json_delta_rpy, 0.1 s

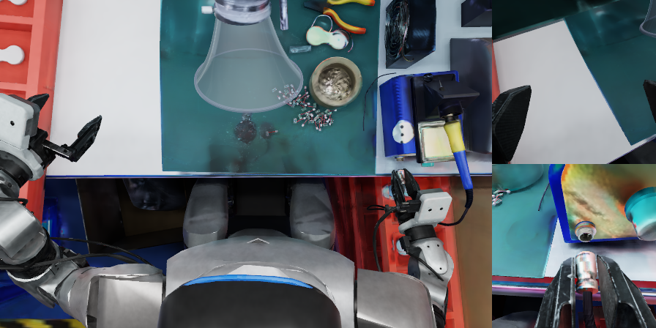R 129 -274 22, 89 12 -45, 8 -99 -10, 15. L 229 272 203, 71 -34 -61, -40 -91 4, 82. Camera 152 3 734, 0 3 -100, 0 -100 -3

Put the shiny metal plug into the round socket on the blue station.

{"right": {"position": {"x": 0.7, "y": 0.0, "z": -0.4}, "grip": 0.00}}
